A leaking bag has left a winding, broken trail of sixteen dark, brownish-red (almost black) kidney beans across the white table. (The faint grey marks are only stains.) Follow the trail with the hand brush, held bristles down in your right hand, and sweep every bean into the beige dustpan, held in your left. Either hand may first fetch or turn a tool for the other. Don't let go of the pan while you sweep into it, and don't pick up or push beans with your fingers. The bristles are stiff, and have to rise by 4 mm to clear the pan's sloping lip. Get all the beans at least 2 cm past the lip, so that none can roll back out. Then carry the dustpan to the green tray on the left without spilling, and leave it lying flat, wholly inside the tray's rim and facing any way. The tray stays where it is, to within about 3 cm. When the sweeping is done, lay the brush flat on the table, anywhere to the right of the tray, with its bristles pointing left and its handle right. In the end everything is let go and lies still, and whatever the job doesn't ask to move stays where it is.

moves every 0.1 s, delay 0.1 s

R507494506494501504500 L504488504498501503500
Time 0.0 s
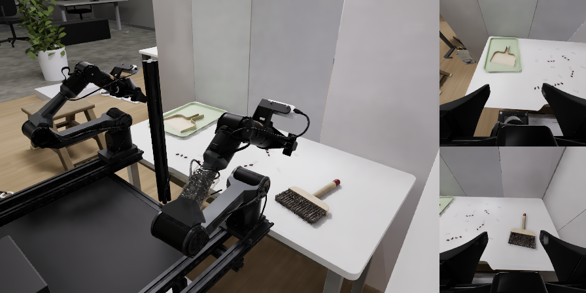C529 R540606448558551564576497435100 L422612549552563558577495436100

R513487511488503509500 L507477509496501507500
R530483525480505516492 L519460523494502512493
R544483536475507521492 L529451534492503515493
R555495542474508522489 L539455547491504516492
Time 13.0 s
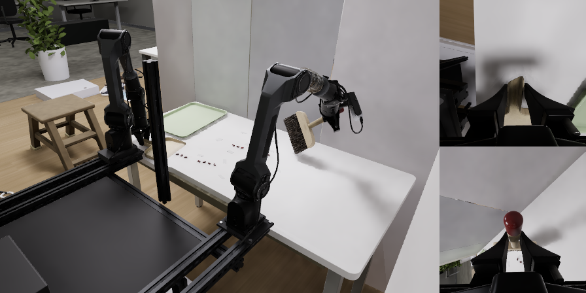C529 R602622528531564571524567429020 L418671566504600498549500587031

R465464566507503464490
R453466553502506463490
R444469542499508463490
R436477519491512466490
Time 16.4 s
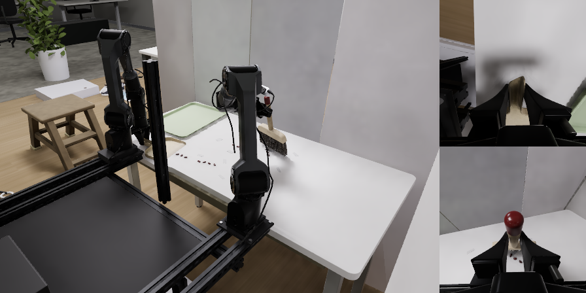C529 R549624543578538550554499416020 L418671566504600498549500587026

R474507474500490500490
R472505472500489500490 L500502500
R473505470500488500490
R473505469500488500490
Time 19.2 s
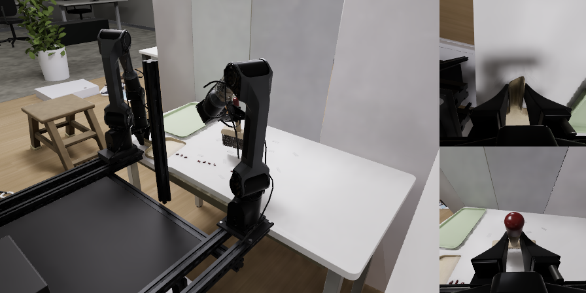C529 R517617528547537581586502449020 L418671566504600498550500587026

R502502579498508498490
R503504576498509499490
R503517550497506499490
R503528526497504499490
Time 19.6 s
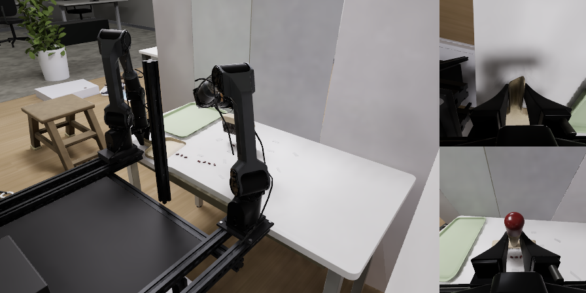C529 R517616554553536577582502442020 L418671566504600498550500587026

R500528502497501499490
R496520491498500500490
R497510491
R499505495
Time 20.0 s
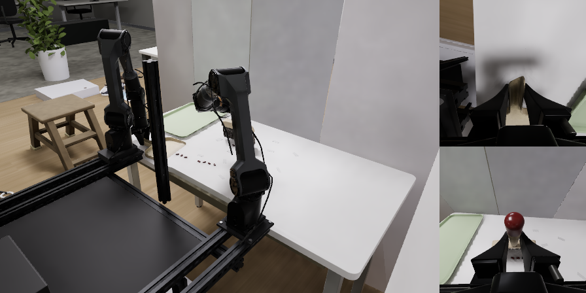C529 R516624556554538575581499441020 L418671566504600498550500587026

R501499498
R503498499
R503499499
R503499499
R503499499
R502499499
R502499499
R502500499
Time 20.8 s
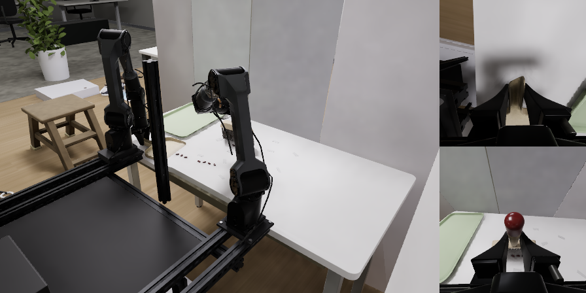C529 R516625555554538575581499442020 L418671566504600498550500587026

hold
hold
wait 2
R499502498
R497504495
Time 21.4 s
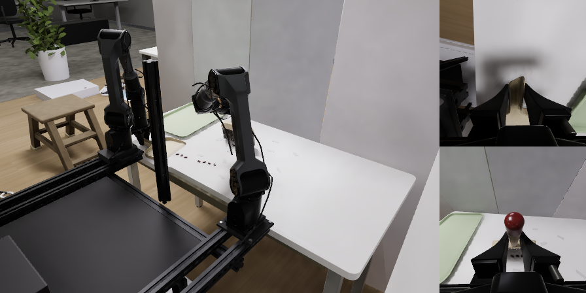C529 R516625555555538575581499441020 L418671566504600498550500587026

R491507486500498500490
R485508477500496500490
R480506470500494500490
R478505466500494500490
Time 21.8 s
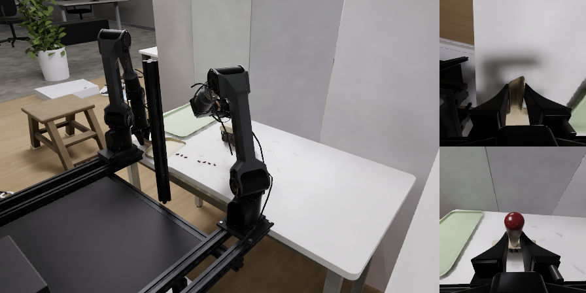C529 R514626550553538576582500443020 L418671566504600498550500587026

R478505464500494500490
R479505462500494500490
R480505462499494500490
R481505462499494500490
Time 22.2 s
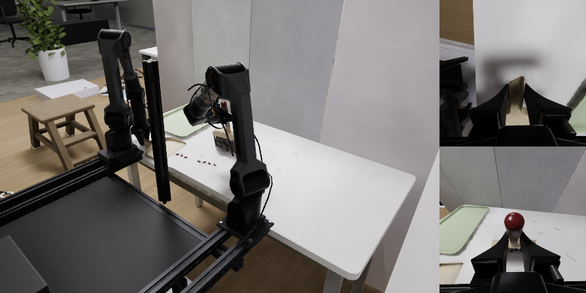C529 R507626538548537579586499448020 L418671566504600498550500587026

R482505461499494500490
R484505460499494500490
R486505462499495500490
R488505464499496500490
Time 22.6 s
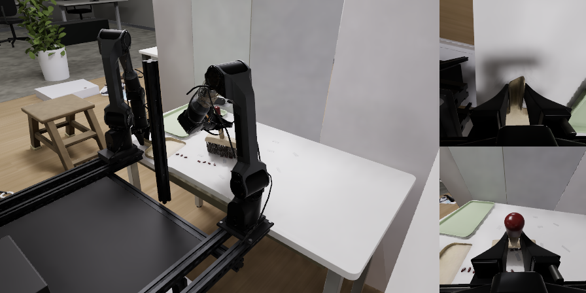C529 R500626526541537583590499456020 L418671566504600498550500587026

R490504469499497501490
R493504473499498500490
R497504483
R500504491
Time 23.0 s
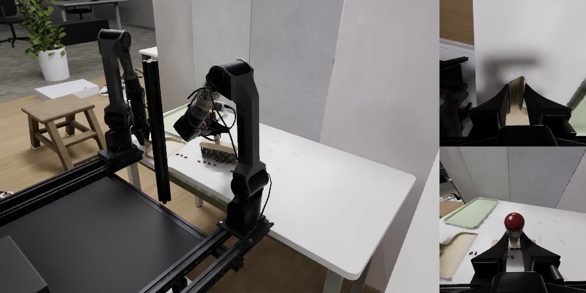C529 R496626516537537585592499460020 L418671566504600498550500587026

R502496496
R502488498
R501474511499497503490
R498463525499492505490
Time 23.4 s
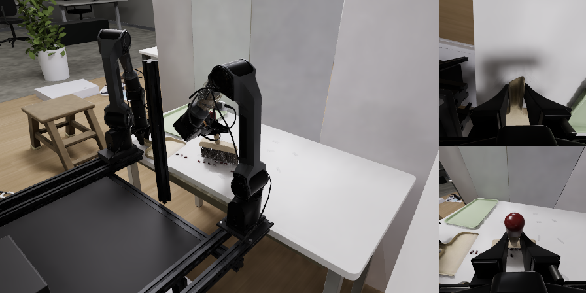C529 R496624515537537585592501460020 L418671566504600498550500587026

R500471542494479504490
R501484553490468501490
R508495544487460495490
R513499530486457491490
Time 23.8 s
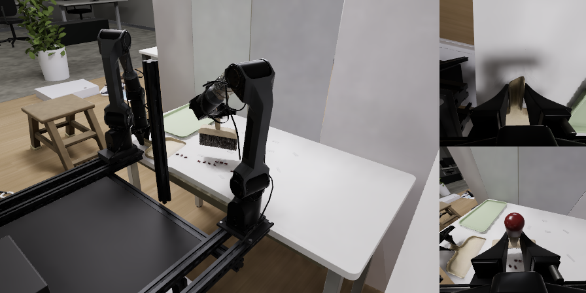C529 R500615528518543588597504478020 L418671566504600498550500587026

R521498508487457488490
R525496493489457487490
R530496471489457487490
R534497455488458487490
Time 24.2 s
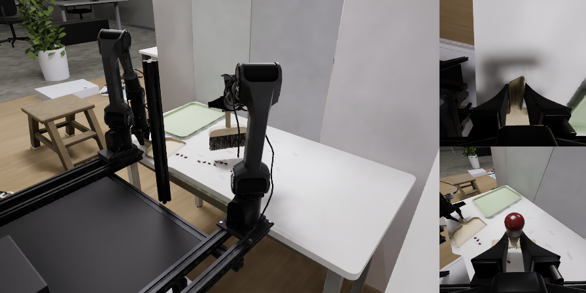C529 R510614531486556582597494521020 L418671566504600498550500587026

R533500439486461489490
R532503429484465490490
R522510425482470496490
R515515424481475500490
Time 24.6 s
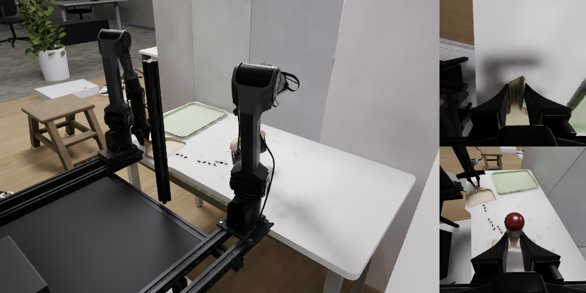C529 R524615513466571562581489558020 L418671566504600498550500587026

R504523447486483503490
R497528470492489504490
R487522493496494504490
R483514506498496504490
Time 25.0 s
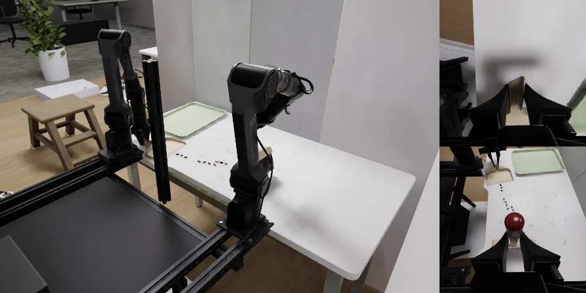C529 R526622496457579545570498571020 L418671566504600498550500587026

R487506509500498503490
R490502506500499504490
R493501503499500504490
R493501502499500505490
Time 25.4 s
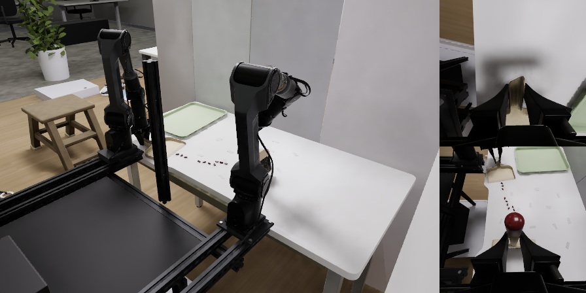C529 R525624498458579544568496573020 L418671566504600498550500587026

R493501501499500505490
R494501501499500505490
R495501501499500504490
R496500500499499503490
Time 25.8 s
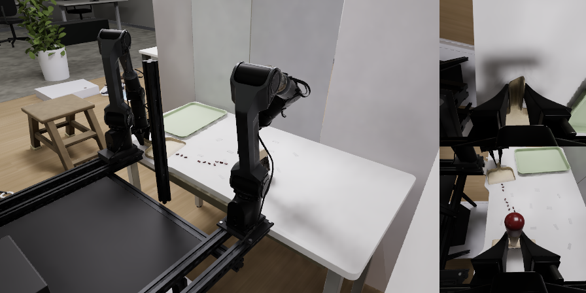C529 R524624498456578544569498573020 L418671566504600498550500587026

R497500499
R497500499
R498499499
hold
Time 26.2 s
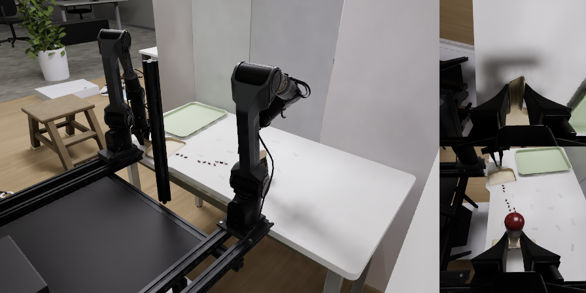C529 R523624499454578543569500573020 L418671566504600498550500587026

hold
hold
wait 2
R497501503
R493502505
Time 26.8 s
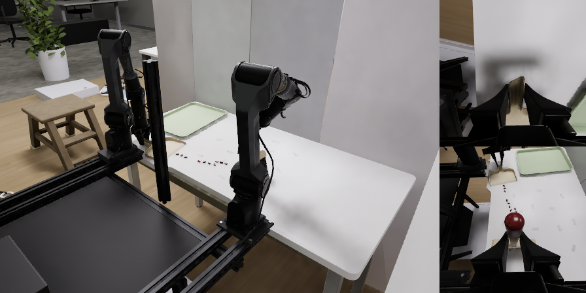C529 R523624498454578543568500573020 L418671566504600498550500587026

R483503513500498499490
R476505520
R472504526500499499490
R471501529501500498490
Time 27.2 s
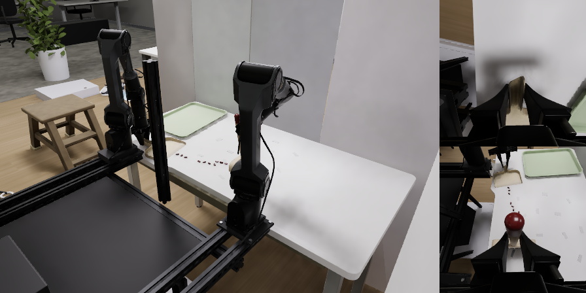C529 R515626501451578539564501577020 L418671566504600498550500587026

R470500531501500498490
R469499531501500498490
R470499530501500499490
R470500530501500498490
